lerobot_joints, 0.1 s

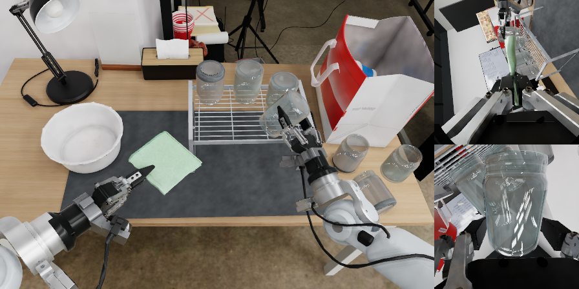R joints 5 29 -58 101 -72 -32 -4, 682 -214 259, 94 29 17, -34 78 52, 75. L joints 78 9 -41 -131 12 -1 -2, 477 102 327, 70 -70 -16, 8 29 -95, 6. Camera 153 14 857, 58 -6 -81, -5 -100 4
{"right_j1.pos": 5.4, "right_j2.pos": 28.6, "right_j3.pos": -58.4, "right_j4.pos": 100.6, "right_j5.pos": -72.0, "right_j6.pos": -31.7, "right_j7.pos": -3.9, "right_grip.pos": 74, "left_j1.pos": 77.9, "left_j2.pos": 9.2, "left_j3.pos": -41.2, "left_j4.pos": -131.0, "left_j5.pos": 12.2, "left_j6.pos": -1.0, "left_j7.pos": -1.6, "left_grip.pos": 6}

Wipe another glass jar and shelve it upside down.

{"right_j1.pos": 4.5, "right_j2.pos": 28.4, "right_j3.pos": -55.9, "right_j4.pos": 103.7, "right_j5.pos": -82.5, "right_j6.pos": -29.1, "right_j7.pos": -19.2, "right_grip.pos": 34, "left_j1.pos": 75.7, "left_j2.pos": 11.6, "left_j3.pos": -38.2, "left_j4.pos": -131.3, "left_j5.pos": 36.9, "left_j6.pos": 1.6, "left_j7.pos": -3.4, "left_grip.pos": 0}
